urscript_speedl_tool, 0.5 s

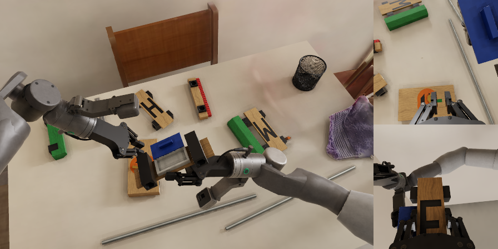R -37 552 242, -92 -37 -16, 26 -25 -93, 46. L -114 631 322, 67 74 -1, 7 -8 -99, 14. Camera 811, 0 85 53, 100 0 0

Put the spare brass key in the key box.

speedl(in_tool([0.001, 0.000, -0.001, 0.00, 0.00, 0.00]), a=5) # right
rq_move(255) # right
speedl(in_tool([-0.111, -0.035, 0.051, -0.02, -0.15, 0.21]), a=5) # left
rq_move(206) # left
